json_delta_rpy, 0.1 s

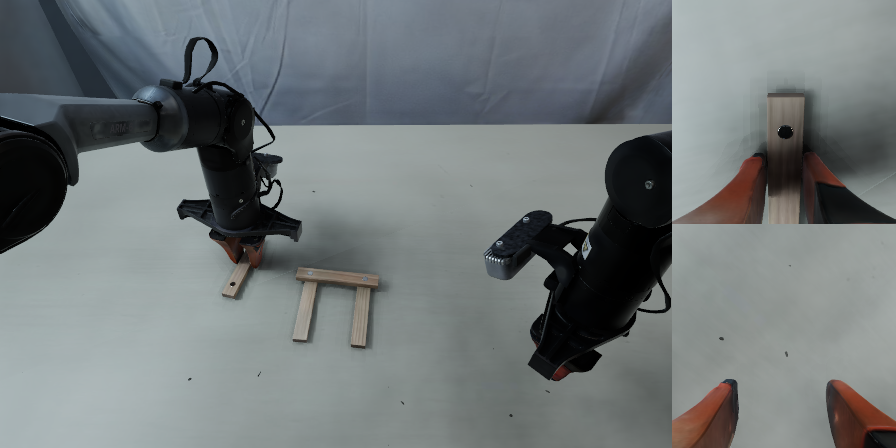R 218 -226 84, -2 -1 -100, 67 -74 -1, 43. L 402 126 14, -1 1 -100, -26 -97 0, 16. Camera -12 -2 497, 70 1 -71, 0 -100 -1

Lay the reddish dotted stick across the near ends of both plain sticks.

{"left": {"position": {"x": -3.6, "y": -3.3, "z": 4.7}, "rotation": {"roll": -0.1, "pitch": 0.0, "yaw": -3.3}, "grip": 0.00}}
